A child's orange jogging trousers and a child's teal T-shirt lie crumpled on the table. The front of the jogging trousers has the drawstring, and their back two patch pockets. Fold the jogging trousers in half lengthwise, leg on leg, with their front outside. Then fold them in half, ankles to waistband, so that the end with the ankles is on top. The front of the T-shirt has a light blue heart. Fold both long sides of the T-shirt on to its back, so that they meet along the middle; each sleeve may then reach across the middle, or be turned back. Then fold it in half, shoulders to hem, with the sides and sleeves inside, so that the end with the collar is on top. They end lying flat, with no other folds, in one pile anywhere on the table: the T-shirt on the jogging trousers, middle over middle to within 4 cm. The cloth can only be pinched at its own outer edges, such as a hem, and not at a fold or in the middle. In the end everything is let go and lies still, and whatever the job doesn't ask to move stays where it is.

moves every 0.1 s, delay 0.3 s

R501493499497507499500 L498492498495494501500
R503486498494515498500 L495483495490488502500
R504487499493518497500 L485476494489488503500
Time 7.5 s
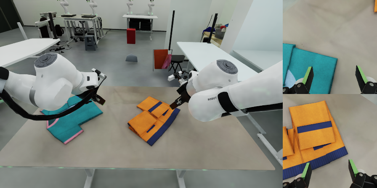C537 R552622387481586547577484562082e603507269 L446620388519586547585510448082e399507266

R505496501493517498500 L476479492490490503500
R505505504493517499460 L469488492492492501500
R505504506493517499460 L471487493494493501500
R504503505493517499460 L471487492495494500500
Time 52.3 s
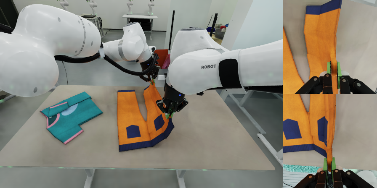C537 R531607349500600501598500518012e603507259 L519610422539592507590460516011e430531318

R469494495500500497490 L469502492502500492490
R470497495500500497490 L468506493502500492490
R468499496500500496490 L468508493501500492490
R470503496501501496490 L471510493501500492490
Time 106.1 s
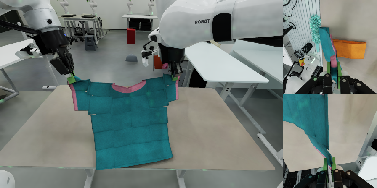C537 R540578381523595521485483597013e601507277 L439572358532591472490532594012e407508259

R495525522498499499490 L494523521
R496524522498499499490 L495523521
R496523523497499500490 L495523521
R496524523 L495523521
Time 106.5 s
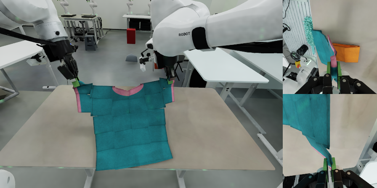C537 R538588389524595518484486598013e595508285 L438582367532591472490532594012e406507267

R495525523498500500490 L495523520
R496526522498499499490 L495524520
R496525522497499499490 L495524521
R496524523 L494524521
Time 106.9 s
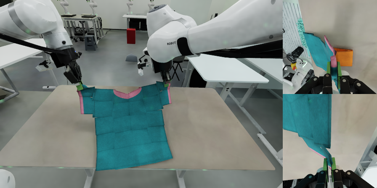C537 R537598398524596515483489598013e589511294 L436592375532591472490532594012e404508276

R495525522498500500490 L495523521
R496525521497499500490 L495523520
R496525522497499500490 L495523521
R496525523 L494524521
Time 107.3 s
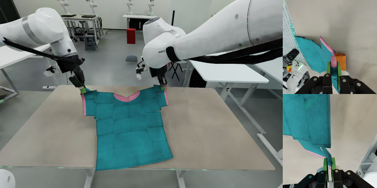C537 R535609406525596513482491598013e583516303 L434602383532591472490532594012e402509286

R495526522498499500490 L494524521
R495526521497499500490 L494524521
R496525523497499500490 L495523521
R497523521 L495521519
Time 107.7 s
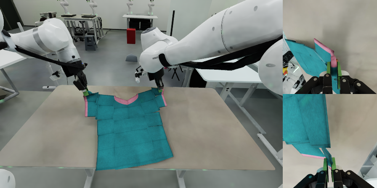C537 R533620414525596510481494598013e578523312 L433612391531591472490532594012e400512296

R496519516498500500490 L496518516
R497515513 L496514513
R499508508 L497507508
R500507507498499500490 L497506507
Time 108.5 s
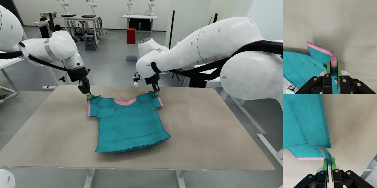C537 R531633425526596507480498598013e573533323 L431625400531591472490532594012e398517308

R499506505 L498505506
R500507506498500500490 L498506505
R500506506 L497505505
R500503503 L498502503
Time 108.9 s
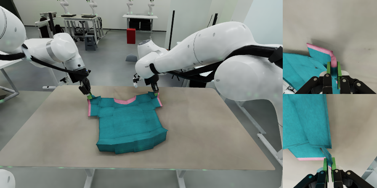C537 R530636427526596507480499598013e572536325 L430628402532591472491532594012e397518311

L498500502
L498499501
L498500501
hold
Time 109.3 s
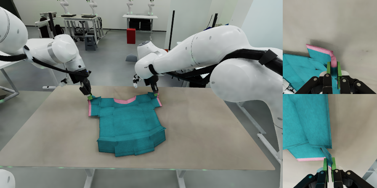C537 R530637428526596506480500598013e571539327 L430629403532591472491532594012e397519312

hold
hold
hold
hold
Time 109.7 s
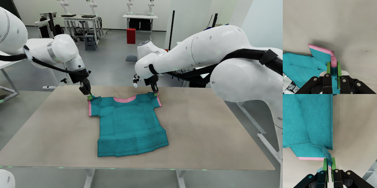C537 R530637428526596505480500598013e571538327 L430629404532591472491532594012e397519312

hold
hold
hold
hold
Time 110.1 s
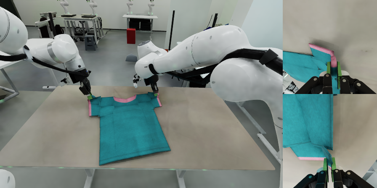C537 R530637428526596505480500598013e571539327 L430629404532591472491532594012e397519312

R498500511 L498500512
R496500522 L495500523
R495501529 L494500530
R494501527 L495500529
R496499515 L498499516
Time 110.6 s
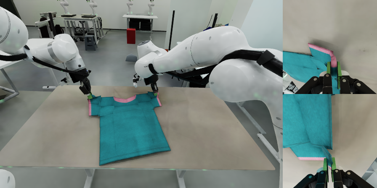C537 R530637432526596506480500598013e570542329 L429629408532591473491532594012e397521315

R498498505 L500499505
R500499500500500500522 L500499499500499500523
R499499501500500500522 L500499501500499500523
R499500503500500500521 L500499503500500500522
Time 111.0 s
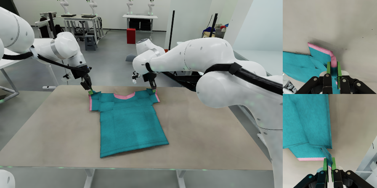C537 R528637439526596505480500598013e569551335 L427629415532591472491533594012e395526322

R499500504500500500513 L501500504500500500513
R499500505 L500500506
R498499506 L499500506
R498477508 L499477508
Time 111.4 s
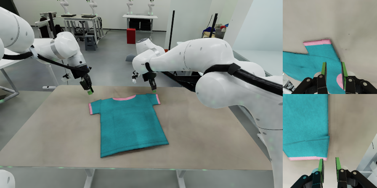C537 R528637440526596505480500598034e568553335 L427629416532591472491532594034e395527322

R498456509 L499456509
R499463506 L499463505
R499490502 L499489500
R499511501 L502509499
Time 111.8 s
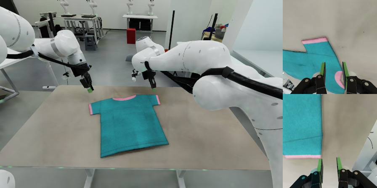C537 R527629443525597505480500598034e568556337 L426621420532591472491532594034e395527323

R500503501 L502503501
R500495500 L501497500
L501498499
R500504500
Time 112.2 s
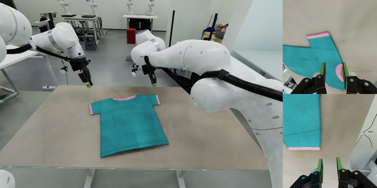C537 R527626444525597505480500598034e567558338 L426618420532591472490533594034e395527323

hold
hold
hold
hold
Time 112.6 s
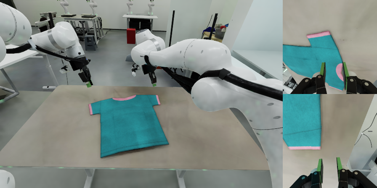C537 R527626444526597505480500598034e568558337 L426618420532591472490533594034e396527322

hold
hold
hold
R502490497500508502500 L503502494502508501500
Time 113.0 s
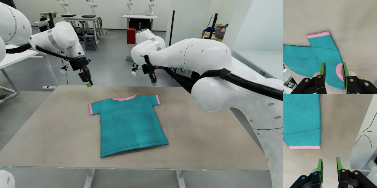C537 R527626444526596505480500598034e568556337 L426618420532591472490532594034e396526322

R504480493500516504500 L507504487503516503500
R513478484499517506500 L509506483504519504500
R520486478499516505500 L508505484505519504500
R524495474499515505500 L505506484505518503500
R522496476500514505500 L507506484505518503500
R522496476501513505500 L508506484505519502500
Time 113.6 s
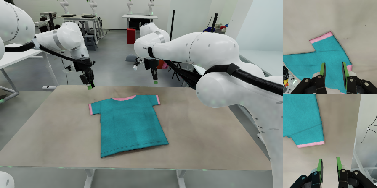C537 R532619438521598499504500600034e572549334 L430620414521593470514527595034e399524319

R523496475501513504500 L507506485505519502500
R523495475501513504500 L507505484505518502500
R522495476501514505500 L507505484505518502500
R523495477502514505500 L508506484506519501500
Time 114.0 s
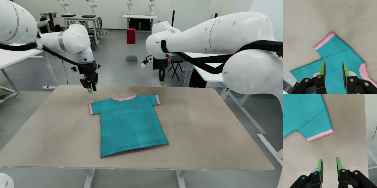C537 R542616429515599496524500597034e581532325 L433622408510596473539521590034e401520314

R523495476502513504500 L507506485506519501500
R522495476502513504500 L508506484506518501500
R522495476502514504500 L508506484506518500500
R524495476503514504500 L508506484506518499500
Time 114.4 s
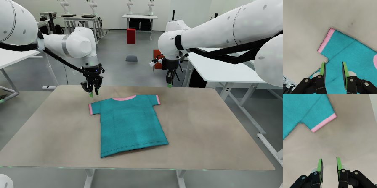C537 R552613419508600496544500590034e589521314 L437624401502598479562515577034e403516307

R523495476503513504500 L507506484506519499500
R522495476503513504500 L508505484506519499500
R522494477503514503500 L509505484505518499500
R523494477503514503500 L508506484505518498500
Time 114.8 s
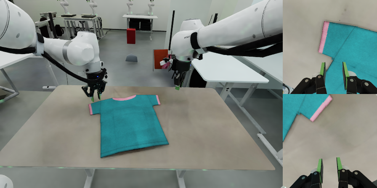C537 R562611409502600498561500579034e595513302 L441626395498599487580509559034e405513299

R522494477503513503500 L509506484505519498500
R523495477503513503500 L509506483505519497500
R523495477504514503500 L510505483505518497500
R523494477504514503500 L506503491503510498500
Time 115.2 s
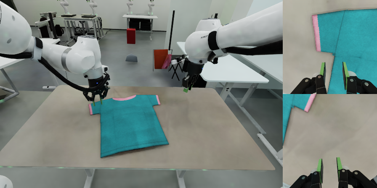C537 R572608400498600502576500565034e600509288 L444628388498600496594504535034e406510291

R523494477504513502500 L501501497501503499500
R523494477504513502500 L500499502
R523495477504513501500
R515497486503508501500
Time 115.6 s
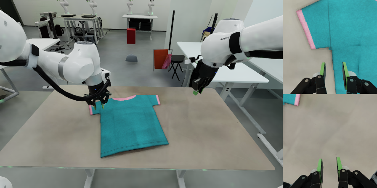C537 R582606391495600507588501548034e605507274 L447630384500600501598500520034e407509285

R512497489502507500500
R512497490502508501500
R516496486503508500500
R509496490502504500500
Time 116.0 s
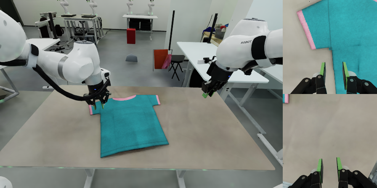C537 R589604384495599512594501534034e608507261 L447630384500600500598499520034e407509285

R505499494501504500500
R506500496501504500500
R508498494502504500500
R507498493502503500500
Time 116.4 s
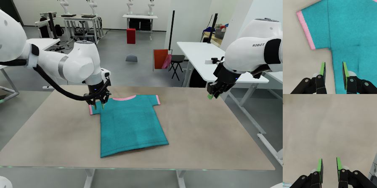C537 R593603380495599514597501526034e609508255 L447630384501600500598499520034e407509286

R506498495501503500500
R506499496501503500500
R506498496501503500500
R505498495501503500500
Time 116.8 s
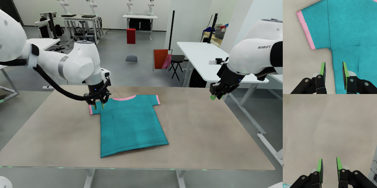C537 R596602377495599516598501521034e609509251 L447630384501600500598499520034e407509286

R503499498
hold
hold
hold
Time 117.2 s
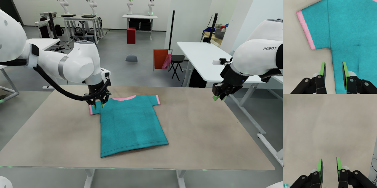C537 R597602375496598518599501517034e609510249 L447630384500600500598499519034e407509286

L501511496500499500500
L501520492
L501519493501498500500
L501514496
L501511496
